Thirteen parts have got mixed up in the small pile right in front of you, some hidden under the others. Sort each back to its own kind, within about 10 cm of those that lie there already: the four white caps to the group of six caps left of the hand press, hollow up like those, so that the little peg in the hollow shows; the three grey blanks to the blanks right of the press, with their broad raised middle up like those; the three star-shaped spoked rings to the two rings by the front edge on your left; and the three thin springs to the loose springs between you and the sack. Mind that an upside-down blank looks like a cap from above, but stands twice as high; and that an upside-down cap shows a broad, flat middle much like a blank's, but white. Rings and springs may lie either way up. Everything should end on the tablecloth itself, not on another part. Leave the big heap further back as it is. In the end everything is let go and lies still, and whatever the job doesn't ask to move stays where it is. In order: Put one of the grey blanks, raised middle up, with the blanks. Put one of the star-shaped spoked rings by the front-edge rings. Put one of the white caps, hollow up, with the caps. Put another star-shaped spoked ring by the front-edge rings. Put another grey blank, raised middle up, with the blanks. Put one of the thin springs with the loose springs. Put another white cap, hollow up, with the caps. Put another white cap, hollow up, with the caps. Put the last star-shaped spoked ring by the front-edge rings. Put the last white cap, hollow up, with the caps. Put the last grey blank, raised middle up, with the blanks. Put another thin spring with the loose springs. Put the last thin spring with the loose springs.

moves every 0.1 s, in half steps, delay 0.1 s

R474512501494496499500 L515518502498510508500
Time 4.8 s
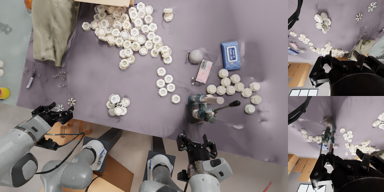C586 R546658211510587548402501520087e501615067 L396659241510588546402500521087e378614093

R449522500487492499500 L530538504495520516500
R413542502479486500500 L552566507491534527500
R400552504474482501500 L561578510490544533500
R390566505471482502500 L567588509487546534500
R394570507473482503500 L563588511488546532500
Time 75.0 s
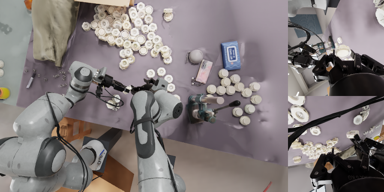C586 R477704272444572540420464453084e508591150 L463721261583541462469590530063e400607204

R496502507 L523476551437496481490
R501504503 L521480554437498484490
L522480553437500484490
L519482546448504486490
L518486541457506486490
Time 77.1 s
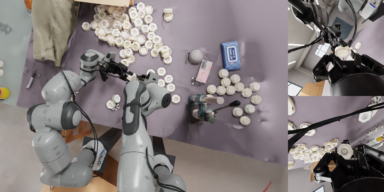C586 R467717280444573538420463452062e493599163 L470714279586487450487588455063e395642228

R501496498500500500460
R501496498500500500460
hold
L500500500500500500525
L497502501500500500525
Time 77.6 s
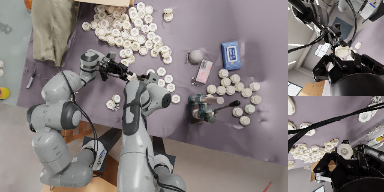C586 R467717280444573538420463452062e493599163 L471714278586487450487588455063e395642228

L496502502500498500525
L496502502500498500518
R511496485 L471504518500500500510
R523488472 L450508531
R525484469 L440510535
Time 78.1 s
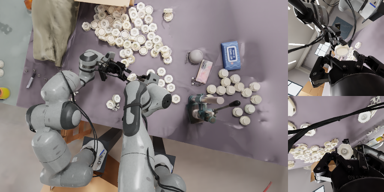C586 R468716278444573538420463452062e494598162 L468714280586487451487588454087e394643229

R520486474 L453510525
R506498490 L484504511
hold
hold
hold
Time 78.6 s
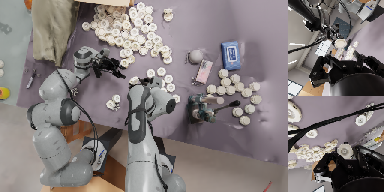C586 R471714274443573538420463452062e499595159 L460715285586487450487588454087e390648230

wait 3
R511508502488506500490
R520514498474512501490
R533524496456518500490
R537528496444526500490
R541536497439528497490
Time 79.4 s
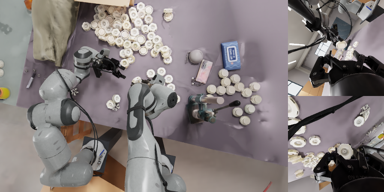C586 R477719273448582524415452477062e496598163 L460716285586487450487588454087e390648230

R539536497440530495490
R539536497442530492490
R537536496444530488490
R537538496444532485490 L483502478502502513500
R536540498445534484490 L465502456501506526500
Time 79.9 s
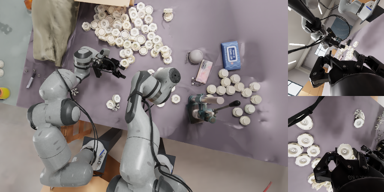C586 R486728272456590496412458522062e490607174 L459716284586488450485588454087e391646229

R536538498447532480490 L440500425504508544500
R533538499446532478490 L427504406504510556500
R524560498457526482490 L422520396504510560500
R518584501469518486490 L425526398504510560500
R512582500486510492490 L428538402502508559500
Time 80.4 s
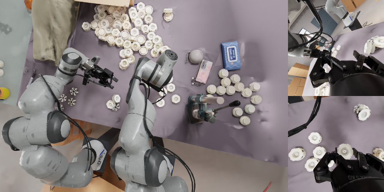C586 R494742271467589467419491558062e487625190 L442718265577526442445573459087e394621217

R501560503495502497490 L428538405503508558500
R496532502 L439536418504506549500
R500526500 L449534433505504542500
R502518501499502502515 L466528455503502530496
R501506503499500502515 L475520467502502520500
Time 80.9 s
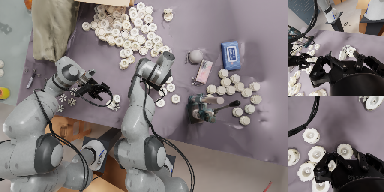C586 R495755271468588464421496561062e487634195 L425728244553560440415540465087e398604201

R499498502499500502515 L489508484500500507500
R500498500500500500510 L495504492
L501500498
hold
hold
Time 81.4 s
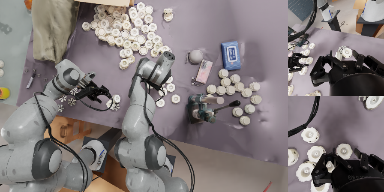C586 R495755271468588464421496561077e487634196 L423729242550562439414537465083e399602197

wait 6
R502472504 L506502494510502511500
R504446505 L512504488518502520500
R516404509514504488500 L521504475533502535500
R525388508526508471500 L524508470537502543500
R554400495535508465500 L523512469543502546500
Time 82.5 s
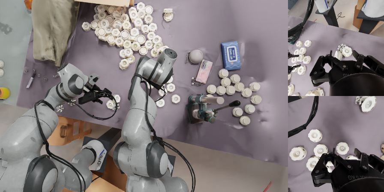C586 R498742274473592471422497562077e488626191 L426730240538578451408527472083e399596186

R577424483532508465500 L523512469541502545500
R600456487528508472500 L518512473543502546500
R583464489522506478500 L521508473542502548500
R550476494515504486500 L521508475543502546500
R538486495511504490500 L519510479543502546500
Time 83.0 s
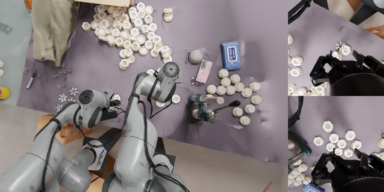C586 R518725272498600498426500567077e486607172 L433732232496599489403494479083e397588164

R520494498505502496500 L513524482540502542500
R505496499 L510536487538500541500
R497498501 L495560501524500526500
L485578514510500511500
L479570520
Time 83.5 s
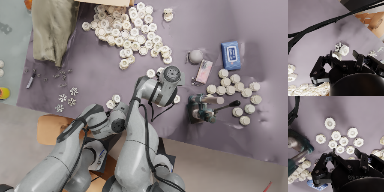C586 R520724272499600500426499567077e486606170 L434744229470594513407474476083e403590167

L483552518
L492530509502500501460
L493528508502500501460
L496518507500500500460
L499506506503500499460
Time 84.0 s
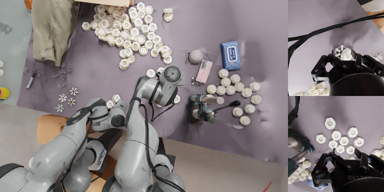C586 R520724272499600500426500567077e486606170 L431753231470595512407474475067e407593178

L500498504502500501460
L499498502500500500460
L499500502500500500460
L499500502500500500460
L499474502
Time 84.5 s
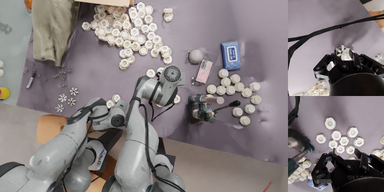C586 R520724272499600500426500567077e486606170 L431753231471595513407474475054e407593178

L499448502
L498416499
L499406495
L499426495
L500450496
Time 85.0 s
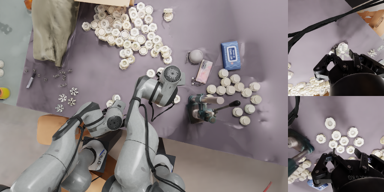C586 R520724272499600500426500567077e486606170 L431735232471595514407475475054e401589163

L500484496
hold
hold
hold
R477500491501484498500 L472498504499492495490
R457498482503470499500 L444496513498482487490
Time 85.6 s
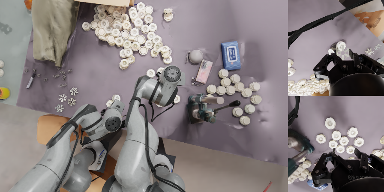C586 R520724272499600500425500566077e486605169 L430733231471595513407475474054e397588157

R428498469505456499500 L400492525499470478490
R420498462506444497500 L381492525497464473490
R412500460506440497500 L372500524496460472490
R411502462506440497500 L374504528493460473490
R413504463506440494500 L378514530491460476490
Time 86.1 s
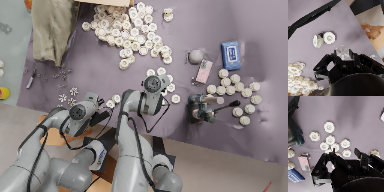C586 R497724263501600504402500519077e488599159 L400732238490599502418493443054e389588155

R413504463506438494500 L379516533489460475490
R408506462506438494500 L377526532487460479490
R411506462506440494500 L380530531485460477490
R413506463504440493505 L408556527489470484490
R410506463504438493505 L437580524491480488490
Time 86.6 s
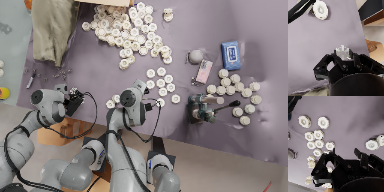C586 R477725254504600509406506467078e491595152 L371738244509599492442498419055e387590169

R411508466504438493505 L475582511496490495490
R412510464504440493500 L490568508
R410512463503440490500 L501538505
R409512465503438490500 L499530502
R411516466503440490500 L498516503500500500522
